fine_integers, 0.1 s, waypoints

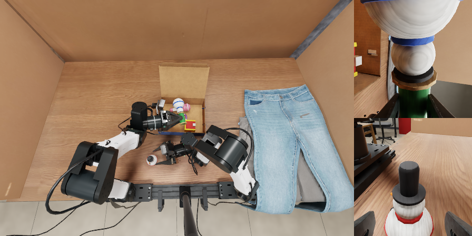R 148 127 65, -23 96 -17, 97 24 1, 57. L 296 15 162, 17 -96 -21, 5 -20 98, 25. Camera 43 25 826, 36 0 -93, -3 -100 -1
14840,12661,6498,-11369,-14555,-9637,5712,29636,1490,16156,17739,1627,1179,2499

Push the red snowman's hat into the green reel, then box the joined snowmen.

14536,13511,6559,-11346,-14533,-9627,5768,29643,1485,16162,17788,1468,1170,1390
